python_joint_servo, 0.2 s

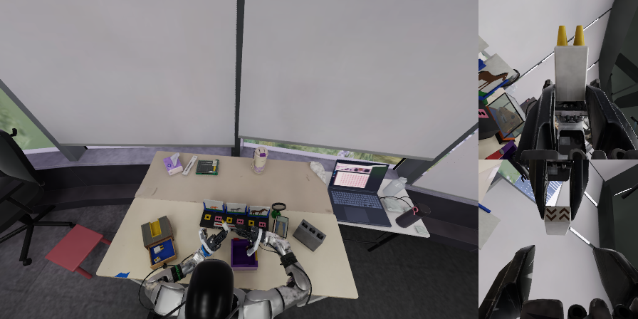R joints -41 -64 37 1 -76 -31 -50, 284 -48 192, 17 98 12, -66 2 75, 52. L joints -23 38 -53 -13 -97 -23 -31, 274 -4 174, 56 -67 48, -65 0 76, 25. Camera -56 -62 1019, 67 3 -74, 8 -100 3
right.servo_j([-0.713, -1.118, 0.640, 0.017, -1.335, -0.539, -0.872])
right.gripper.move(0.052)
left.servo_j([-0.394, 0.657, -0.928, -0.233, -1.698, -0.399, -0.542])
left.gripper.move(0.025)

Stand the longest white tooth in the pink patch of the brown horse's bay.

right.gripper.move(0.051)
left.servo_j([-0.395, 0.654, -0.928, -0.252, -1.695, -0.398, -0.544])
left.gripper.move(0.000)
